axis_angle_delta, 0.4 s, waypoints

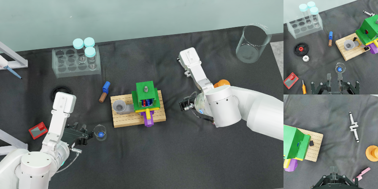R 516 -115 137, 49 14 -86, 30 -95 2, 0. L 447 204 173, 66 -26 -71, -38 -93 0, 15. Camera 86 69 1083, 44 -5 -90, -11 -99 0

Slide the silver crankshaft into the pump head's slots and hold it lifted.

right position: 9.0 -8.5 -6.9; rotation: -0.03 0.12 0.99 9.8
left position: 0.0 0.0 0.0; gripper: 1.5
